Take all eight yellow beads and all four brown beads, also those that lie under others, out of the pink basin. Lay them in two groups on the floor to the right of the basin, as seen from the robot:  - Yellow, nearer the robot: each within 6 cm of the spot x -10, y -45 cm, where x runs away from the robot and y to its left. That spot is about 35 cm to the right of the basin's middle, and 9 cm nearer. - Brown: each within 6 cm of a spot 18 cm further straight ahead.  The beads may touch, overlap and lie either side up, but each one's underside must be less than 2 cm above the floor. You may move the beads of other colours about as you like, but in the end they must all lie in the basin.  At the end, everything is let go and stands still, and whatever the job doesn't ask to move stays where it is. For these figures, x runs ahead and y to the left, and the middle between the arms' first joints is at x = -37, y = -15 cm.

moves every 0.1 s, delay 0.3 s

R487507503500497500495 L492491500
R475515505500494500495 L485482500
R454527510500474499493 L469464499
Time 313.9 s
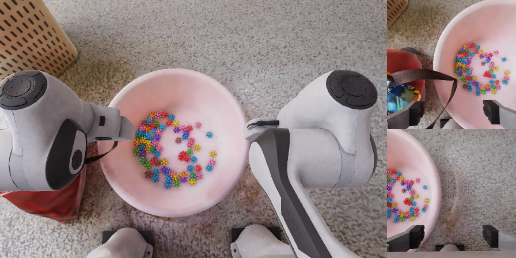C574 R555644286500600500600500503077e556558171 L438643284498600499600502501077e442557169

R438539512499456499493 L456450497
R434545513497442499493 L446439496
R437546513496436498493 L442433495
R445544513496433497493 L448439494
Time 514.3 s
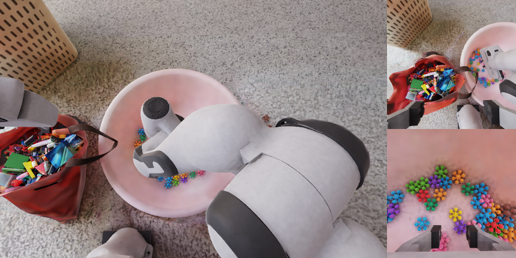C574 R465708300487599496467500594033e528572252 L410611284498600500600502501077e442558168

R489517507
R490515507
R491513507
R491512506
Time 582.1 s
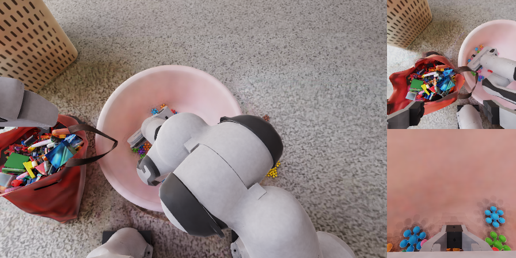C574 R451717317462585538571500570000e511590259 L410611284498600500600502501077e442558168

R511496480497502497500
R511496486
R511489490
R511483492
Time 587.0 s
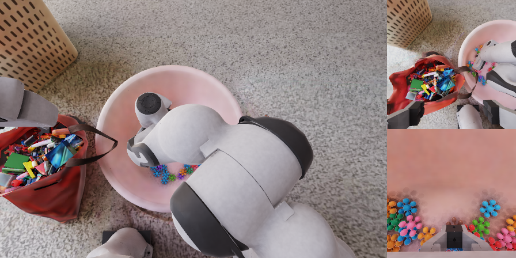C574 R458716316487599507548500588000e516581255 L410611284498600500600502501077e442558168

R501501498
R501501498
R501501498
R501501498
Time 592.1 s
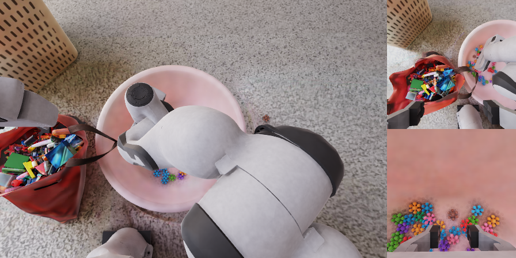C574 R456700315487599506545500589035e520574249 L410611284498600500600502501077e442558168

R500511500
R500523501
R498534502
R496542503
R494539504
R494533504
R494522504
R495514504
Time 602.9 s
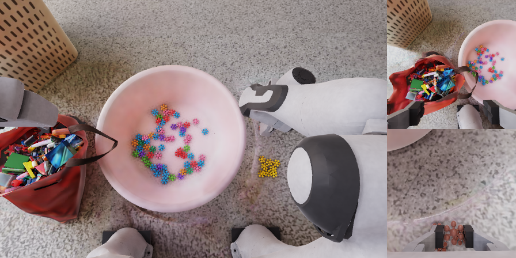C574 R566710323489599494521508597024e557568255 L410611284498600500600502501077e442558168

R500505504502502501500
R500502503502502501514
R500501503502502501508
R500490502502503501500
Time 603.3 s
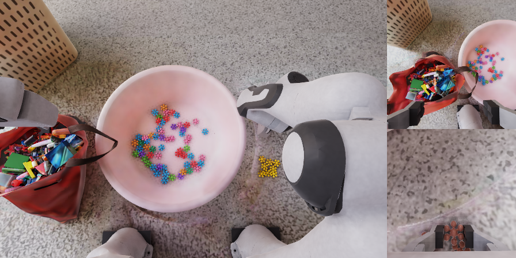C574 R566716324488599494520509597024e558573261 L410611284498600500600502501077e442558168

R500480502502503501495
R499457500502505499508
R498436498501508498500
R494413490499513494500
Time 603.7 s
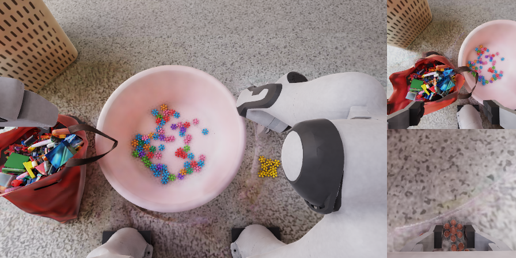C574 R566717324488599494520508598031e557572260 L410611284498600500600502501077e442558168

R487398482498517491500
R477394469497521487500
R469397458496523486500
R458411444494525484500
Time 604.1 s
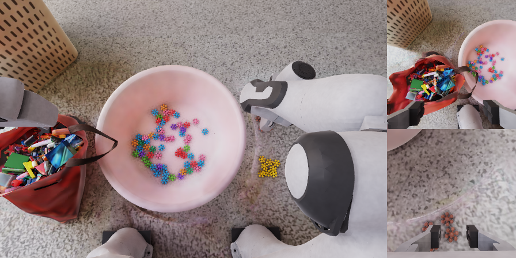C574 R567703327492600494526507596034e556567253 L410611284498600500600502501077e442558168

R452424435493526483500
R445448427492526482500
R439467422491525481500
R437488420491524482500
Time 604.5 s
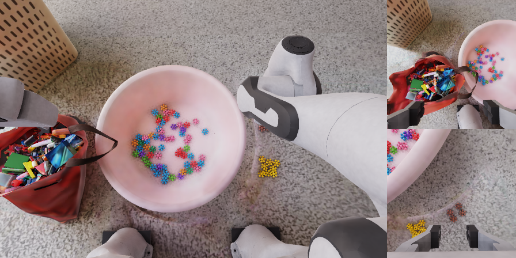C574 R559675320508599488547507588034e554555230 L410611284498600500600502501077e442558168

R437501419490522482500
R440513421491520485500
R441520422491518488500
R442529425494514494500
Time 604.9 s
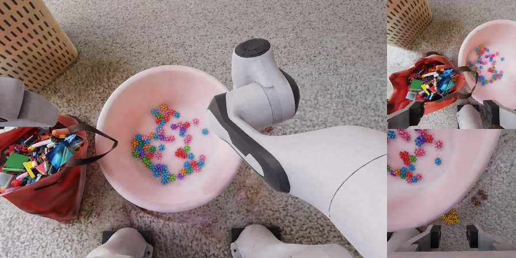C574 R541664300522594474568504573034e554551214 L410611284498600500600502501077e442558168

R443536428496510497500
R451540437498507499500
R458543447500505500500
R470537460500504500500
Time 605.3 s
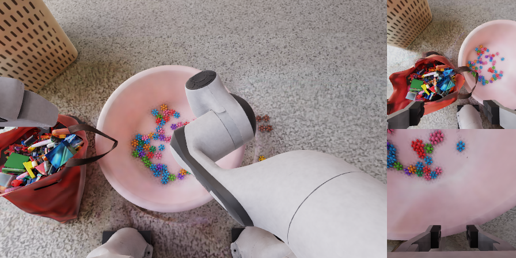C574 R523670279530588464578500563034e550551212 L410611284498600500600502501077e442558168

R479531470500504501500
R488520481499505501500
R494511488500505501500
R497505491500505501500
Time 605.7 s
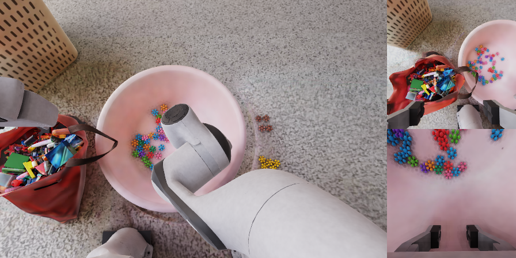C574 R511680265531588463578499562034e547552214 L410611284498600500600502501077e442558168

R497503492500505501500
R497502492500505501500
R497502492500505501500
R498502493501504501500
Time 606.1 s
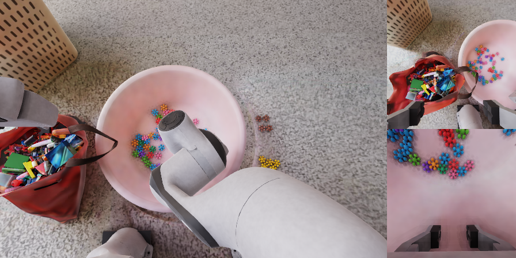C574 R509684263531587462578499562034e545552216 L410611284498600500600502501077e442558168

R499502494
R501501496
R501499498
R501498500
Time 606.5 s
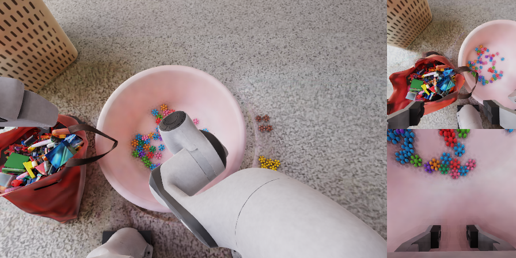C574 R508684261529587461580500559034e545552216 L410611284498600500600502501077e442558168

R501497501
R501497501
R500497500
R500497500
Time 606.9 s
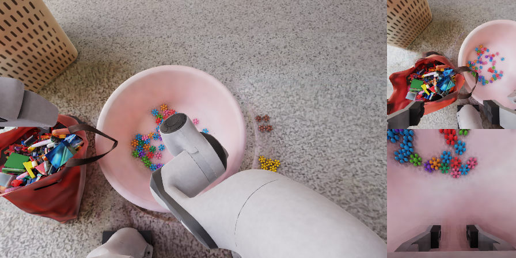C574 R508685261528588461581500558034e545552216 L410611284498600500600502501077e442558168

R500498499
R501498499
hold
hold
hold
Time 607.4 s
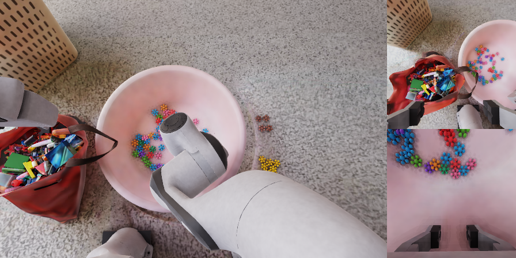C574 R508684261528588462581500558034e545552216 L410611284498600500600502501077e442558168

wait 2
R502500497
R505500493
R507500490
R509500487
R509499487
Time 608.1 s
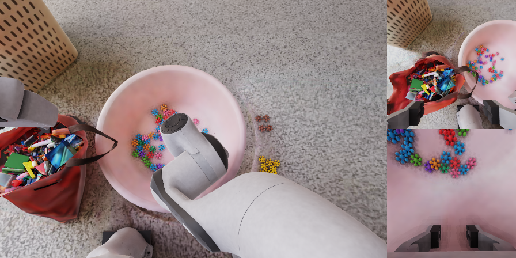C574 R509684260528588462581500558034e546552215 L410611284498600500600502501077e442558168

R509499486
R507499488
R506499489
R506500491500499501500
